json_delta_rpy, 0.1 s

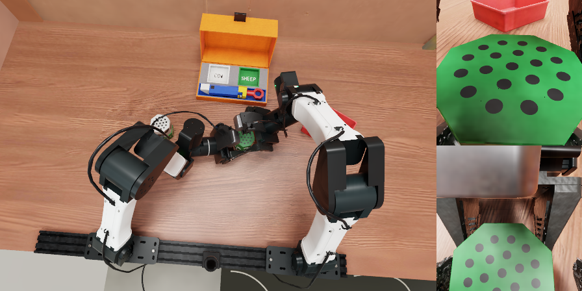R 340 -75 65, -15 62 -77, 97 26 2, 86. L 331 -68 28, 25 -93 -28, -96 -26 0, 60. Camera 56 -8 814, 32 2 -95, 7 -100 1

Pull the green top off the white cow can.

{"right": {"position": {"x": 0.7, "y": 0.0, "z": 1.1}, "rotation": {"roll": 0.0, "pitch": -0.3, "yaw": 0.0}}, "left": {"grip": 0.57}}
